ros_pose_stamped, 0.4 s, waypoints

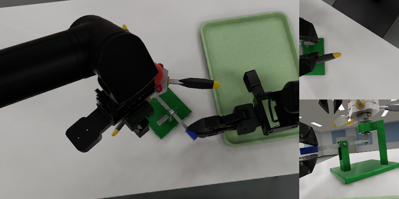R 357 -75 72, -10 99 -6, -12 -7 -99, 19. L 359 72 207, -1 0 -100, 82 57 -1, 20. Camera 151 55 1082, 28 -3 -96, -10 -99 0
right_pose: {position: {x: 0.3572, y: -0.0751, z: 0.0716}, orientation: {x: -0.728, y: 0.009, z: 0.075, w: 0.682}}
right_gripper: {position: 0.0186}
left_pose: {position: {x: 0.3594, y: 0.0719, z: 0.2065}, orientation: {x: -0.461, y: -0.887, z: 0.001, w: 0.006}}
left_gripper: {position: 0.0203}

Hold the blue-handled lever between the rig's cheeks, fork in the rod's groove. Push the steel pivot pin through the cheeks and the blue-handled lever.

right_pose: {position: {x: 0.3544, y: -0.0775, z: 0.0647}, orientation: {x: -0.734, y: 0.014, z: 0.081, w: 0.675}}
right_gripper: {position: 0.0185}
left_pose: {position: {x: 0.3594, y: 0.0720, z: 0.2065}, orientation: {x: -0.461, y: -0.887, z: 0.001, w: 0.006}}
left_gripper: {position: 0.0212}
